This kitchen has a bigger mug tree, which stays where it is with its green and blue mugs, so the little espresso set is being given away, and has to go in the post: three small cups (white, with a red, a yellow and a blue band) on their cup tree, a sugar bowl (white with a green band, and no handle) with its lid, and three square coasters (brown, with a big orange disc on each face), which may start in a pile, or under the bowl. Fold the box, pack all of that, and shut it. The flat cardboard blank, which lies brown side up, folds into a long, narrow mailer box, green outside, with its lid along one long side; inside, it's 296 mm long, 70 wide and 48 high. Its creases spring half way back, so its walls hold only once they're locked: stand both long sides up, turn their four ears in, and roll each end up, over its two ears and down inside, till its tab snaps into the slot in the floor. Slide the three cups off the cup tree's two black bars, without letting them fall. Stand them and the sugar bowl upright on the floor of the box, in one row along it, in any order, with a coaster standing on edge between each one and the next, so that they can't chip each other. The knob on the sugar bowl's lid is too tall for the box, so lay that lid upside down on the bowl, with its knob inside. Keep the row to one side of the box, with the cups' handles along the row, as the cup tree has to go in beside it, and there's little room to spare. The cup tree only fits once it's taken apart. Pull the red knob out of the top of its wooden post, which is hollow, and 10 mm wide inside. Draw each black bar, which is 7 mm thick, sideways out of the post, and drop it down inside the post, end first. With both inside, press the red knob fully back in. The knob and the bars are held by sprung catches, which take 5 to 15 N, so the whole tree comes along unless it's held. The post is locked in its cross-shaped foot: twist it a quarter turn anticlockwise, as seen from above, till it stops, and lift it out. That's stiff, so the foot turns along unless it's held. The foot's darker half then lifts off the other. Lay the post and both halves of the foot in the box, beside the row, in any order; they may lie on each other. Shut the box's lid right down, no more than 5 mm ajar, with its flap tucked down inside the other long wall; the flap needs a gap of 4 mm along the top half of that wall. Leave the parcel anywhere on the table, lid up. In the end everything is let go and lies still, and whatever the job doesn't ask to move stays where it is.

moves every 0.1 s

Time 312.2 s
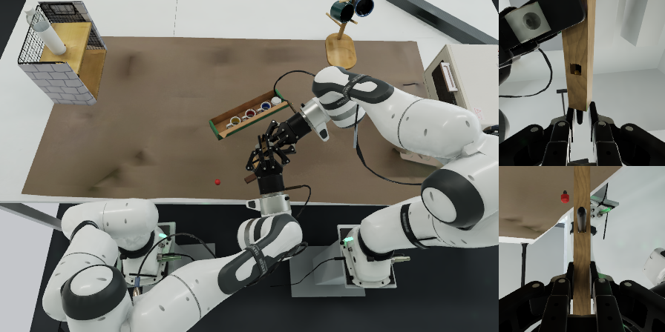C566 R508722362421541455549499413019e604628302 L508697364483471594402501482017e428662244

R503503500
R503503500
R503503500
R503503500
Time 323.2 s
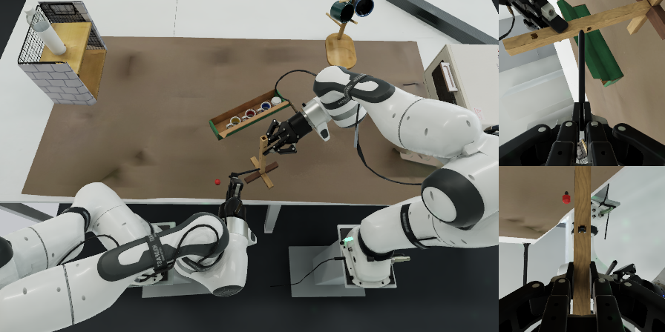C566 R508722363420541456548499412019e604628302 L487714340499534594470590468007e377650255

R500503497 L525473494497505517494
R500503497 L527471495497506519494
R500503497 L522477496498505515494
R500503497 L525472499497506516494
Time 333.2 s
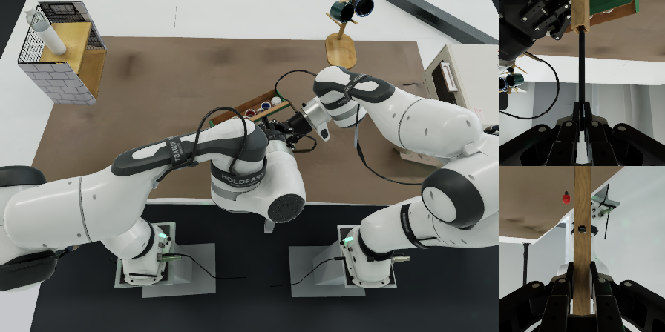C566 R508723363420541456548499412019e604628302 L508677365493551585400502490007e396633281

R501503497 L501505500
R501503497 L500505500
R501503497 L501506500
R501503497 L501505500
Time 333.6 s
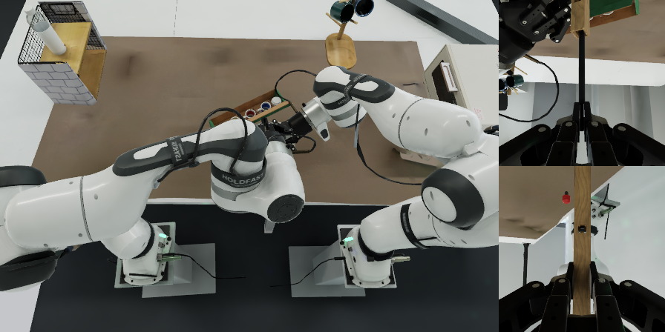C566 R508723363420541456548499412019e604628302 L508678365493552585400502490007e396633281

R501503497 L501506500
R501503497 L501506500
R501503497 L501508500
R501503497 L501509500
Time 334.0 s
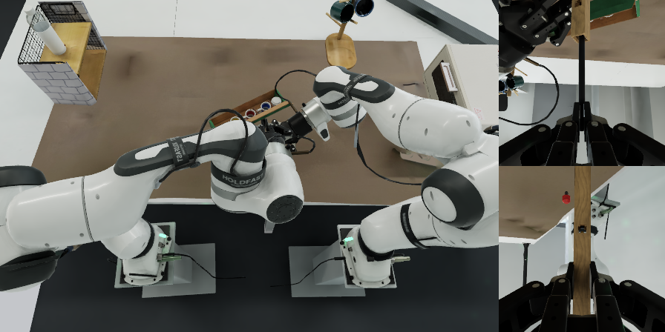C566 R508723363420541456548499412019e604628302 L508680365493552585401502490007e396633281

R501503497 L501509499
R501503497 L501510499
R501503497 L501507500
R501503497 L501505500
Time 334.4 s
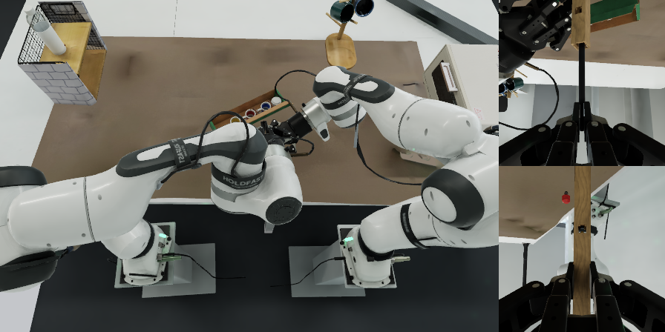C566 R508723362420541456548499412019e604628302 L508682365493552585401503490007e396633281

R501503498 L502502500
R501503498 L502501500
R501503498 L502501501
R501503498
R501503498 L502500501
R501503498 L501500502
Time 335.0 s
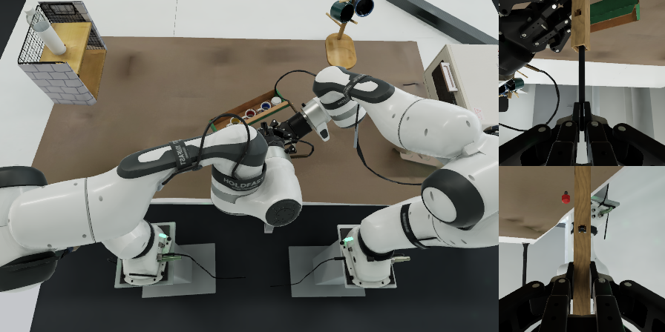C566 R508722362420541456548499412019e604628302 L508683365493552585400502491007e396633281

R501503498 L501500502
R501503498 L501499502
R501503498 L501499502
R501503498 L501499502
R501503498 L501498502
R501503498 L501498501
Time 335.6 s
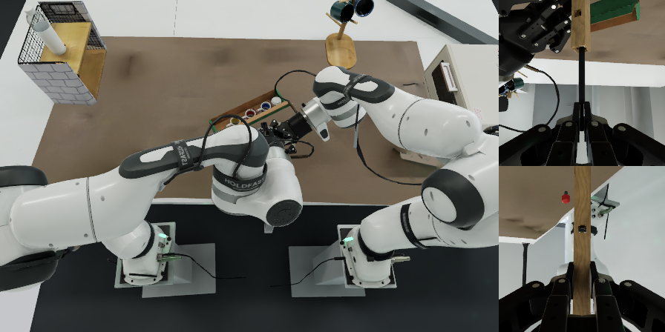C566 R508722362420541456548499412019e604628302 L508684365493551586400502491007e396633281

R501503498 L501497501
R501503498 L501497500
R501503498 L501497500
R501503498 L501498500
R501503498
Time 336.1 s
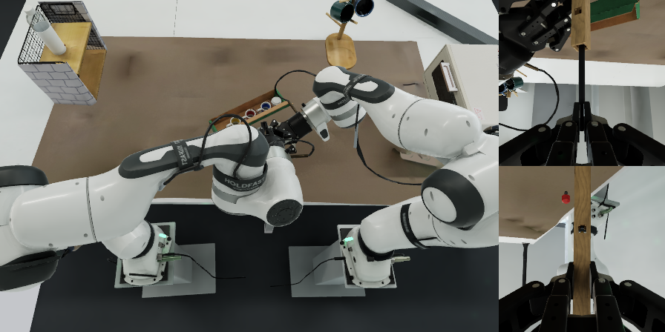C566 R508722362420541456548499412019e604628302 L508683365493551586400502490007e396633281

R501503498
R501503498
R501503498
R501503498
R501503498
R501503498
R501503498 L500503500
R501503498 L499506500
R501503498 L499510500
R501503498 L499512500
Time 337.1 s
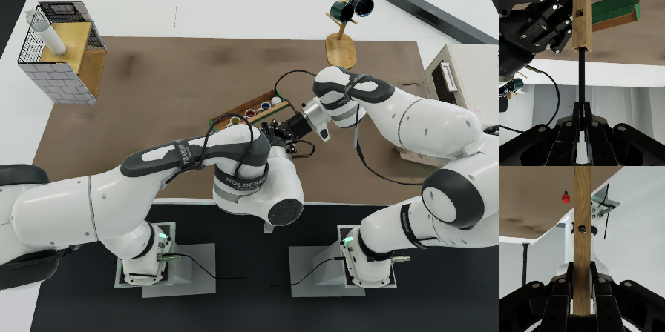C566 R508722362420541456548499412019e604628302 L508684365492551585400502490007e397632282

R501503498 L498514500
R501503498 L497515500
R501503498 L496513500
R501503498 L496510500
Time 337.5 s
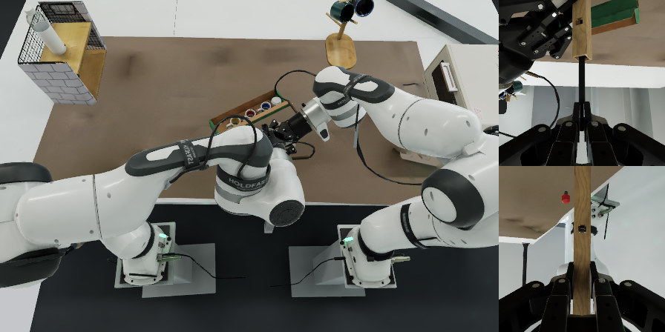C566 R508722362420541456548499412019e604628302 L509686365492552585401501490007e398632283

R501503498 L497507500501500500514
R501503498 L497505500501500499511
R501503498 L497505500501500499511
R501503498 L497504500
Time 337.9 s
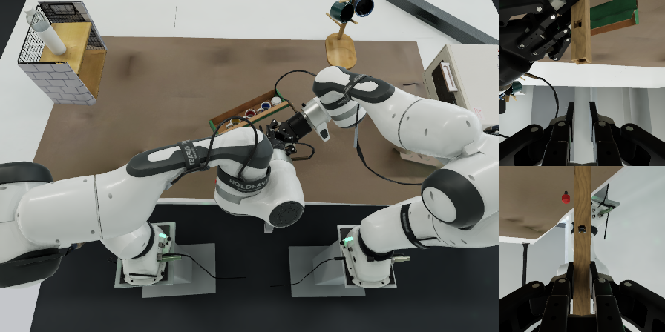C566 R508722362420541456548499412019e604628302 L508687365491552585401501489018e398632283

R501503498 L498503500
R501503498
R501503498
R501503498 L499498500
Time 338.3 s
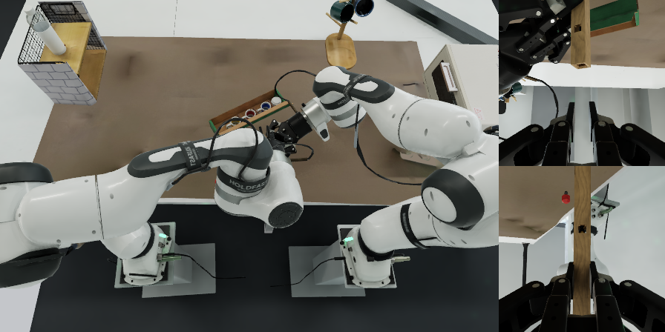C566 R508722362420541456548499412019e604628302 L508689365492552585401501490017e398632283

R501503498 L498497500
R501503498 L498497500
R501503498 L498497500
R501503498 L498498500
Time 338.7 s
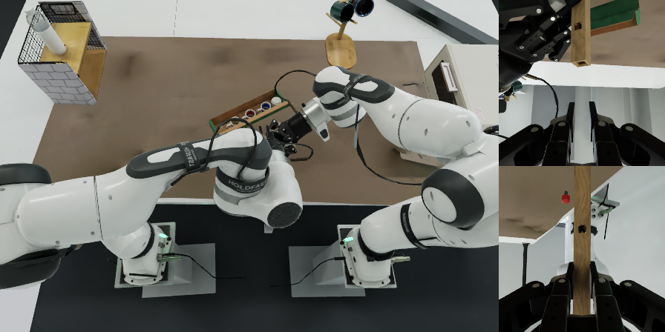C566 R508722362420541456548499412019e604628302 L508688365492551586401502490017e398632282

R501503498
R501503498
R501503498 L501499491
R501503498 L502497482
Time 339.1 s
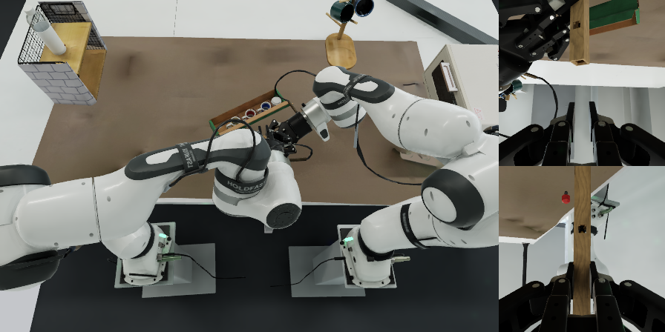C566 R508723362420541456548499412019e604628302 L508688365492551586401502490017e397633281

R501503498 L495508478496499499500
R501503498 L486518476493496498500
R501503498 L472528480489494497508
R501503498 L463533484487493496508
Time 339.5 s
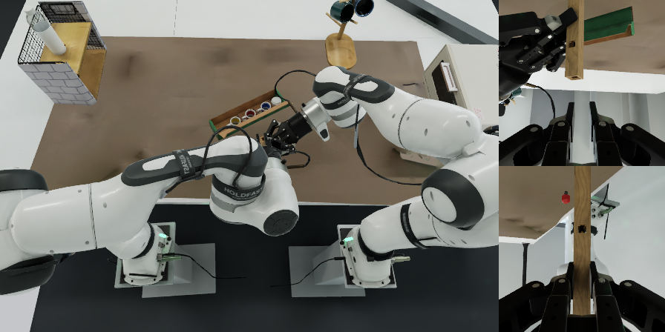C566 R508723362420541456548499412019e604628302 L506691360492554584401503489018e396633280

R501503498 L459534487485493495507
R501503498 L459534489485493494506
R501503498 L459534488485493494506
R501503498 L461534487485494495505
